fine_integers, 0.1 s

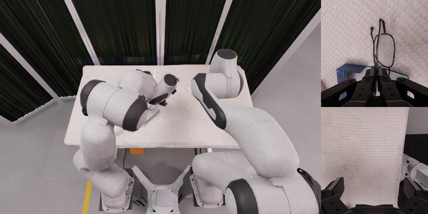R 323 -244 296, -4 0 -100, -100 0 4, 85. L 472 12 66, 19 21 -96, -71 -65 -28, 3. Camera -144 14 1122, 48 -2 -88, -4 -100 0
32344,-24438,29629,21953,-22042,-417,8491,47192,1245,6565,-26231,11540,-1297,330

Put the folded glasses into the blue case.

32344,-24442,29628,21951,-22044,-417,8493,45671,3513,6705,-28101,12351,-393,0
